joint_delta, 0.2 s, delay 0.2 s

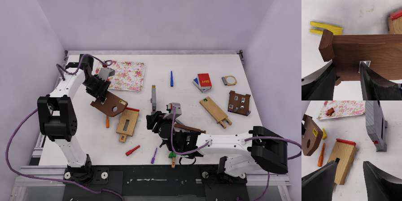R joints 72 78 36 20 49 48, 220 7 156, 91 33 -24, 18 -86 -48, 42. L joints -1 103 83 -57 18 32, 354 267 105, 21 -31 -93, -59 -79 13, 39. Camera -189 24 952, 53 -1 -85, 0 -100 0

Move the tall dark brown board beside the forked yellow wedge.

R476498499605453513501 L461450463568611230461
